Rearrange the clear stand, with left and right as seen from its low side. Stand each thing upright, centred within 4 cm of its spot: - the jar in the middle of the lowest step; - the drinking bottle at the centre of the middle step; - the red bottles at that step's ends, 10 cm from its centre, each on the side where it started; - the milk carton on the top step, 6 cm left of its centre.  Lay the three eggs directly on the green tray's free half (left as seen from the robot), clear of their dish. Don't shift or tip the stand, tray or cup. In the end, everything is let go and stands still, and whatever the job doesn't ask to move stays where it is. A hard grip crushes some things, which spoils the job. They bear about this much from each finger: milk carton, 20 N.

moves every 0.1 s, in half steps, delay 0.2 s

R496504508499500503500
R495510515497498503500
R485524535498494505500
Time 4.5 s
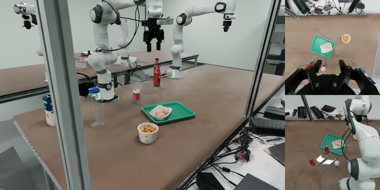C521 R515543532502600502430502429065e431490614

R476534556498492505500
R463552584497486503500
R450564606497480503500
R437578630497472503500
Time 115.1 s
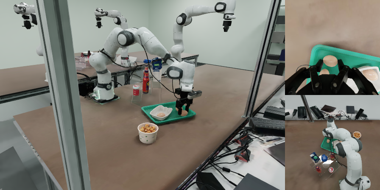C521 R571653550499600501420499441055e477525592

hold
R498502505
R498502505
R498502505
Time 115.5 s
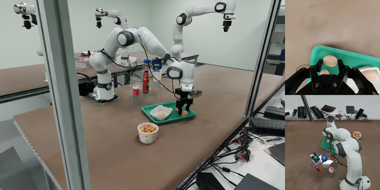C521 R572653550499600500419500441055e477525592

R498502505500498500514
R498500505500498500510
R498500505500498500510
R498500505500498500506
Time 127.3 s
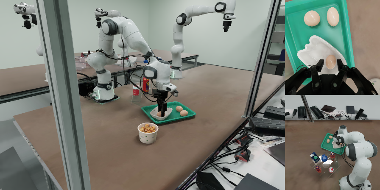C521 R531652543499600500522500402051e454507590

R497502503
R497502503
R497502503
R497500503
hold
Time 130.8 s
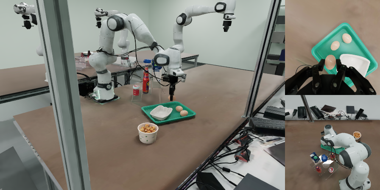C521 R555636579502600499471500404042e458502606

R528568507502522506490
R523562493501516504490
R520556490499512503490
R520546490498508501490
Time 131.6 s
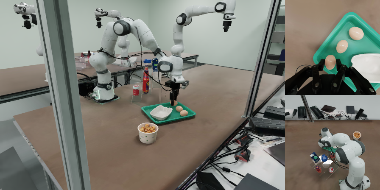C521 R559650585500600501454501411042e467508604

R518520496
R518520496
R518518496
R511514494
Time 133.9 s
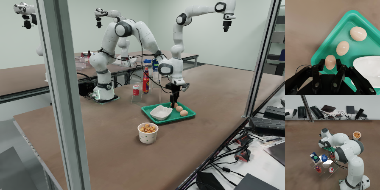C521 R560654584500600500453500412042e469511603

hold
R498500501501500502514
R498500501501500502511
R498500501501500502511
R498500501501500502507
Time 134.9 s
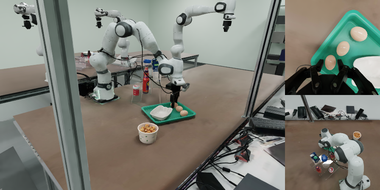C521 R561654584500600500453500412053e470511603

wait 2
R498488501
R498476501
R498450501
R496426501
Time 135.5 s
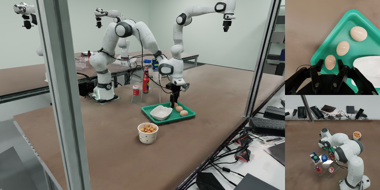C521 R561654584500600500453500412053e470511604

R489404500500500500511
R481392501502500499511
R466372495504500499510
R456358491
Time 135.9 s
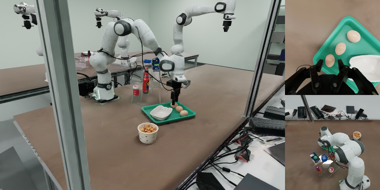C521 R561646583499600499453498412059e467508605

R448362487
R445372489504496499500
R450406497504494499500
R456436503504494499500
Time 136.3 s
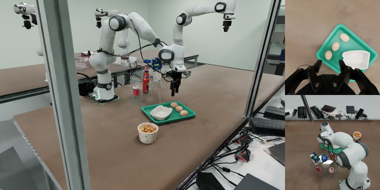C521 R559627579499600499451498413064e458501609

R466468511504494499500
R473490512506494498500
R479500512506494498500
R481500511506496498500
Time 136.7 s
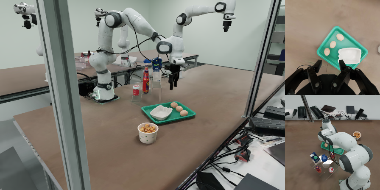C521 R555616578499600498451497413064e452497612

R485498510505496496500
R485498510505496496500
R485498510505496496500
R486496509503494497500
R486496509503494497500
R486496509503494497500
R486496507503494497500
R486496507503494497500
R488496507503496497500
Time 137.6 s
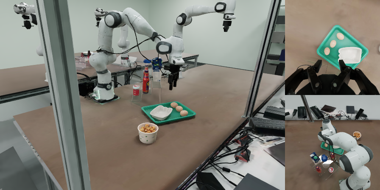C521 R554617578498600499452498412064e452497612

R489496506
R492496507
R492496507
R492498507
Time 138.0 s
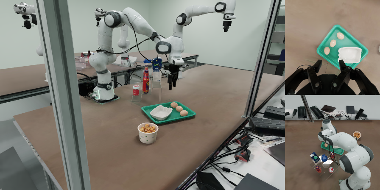C521 R554617579498600499452498412064e451496612

R491498505
R491498505
R493496505
R493496505
R494496507
R494496507
R494498507
R494498507
R493498505
R493498505
R493498505
R494498507
R494498507
R493498505
R495498504
R497498503
R497498503
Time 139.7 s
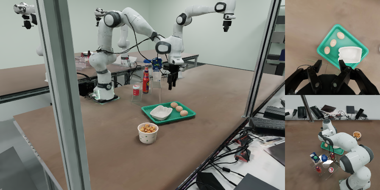C521 R553616579498600499453499412064e451496612

R497498503
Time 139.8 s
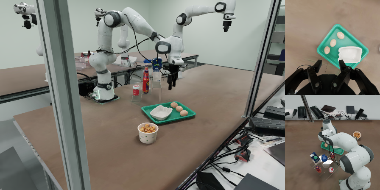C521 R553616579498600499453499412064e450496612

done
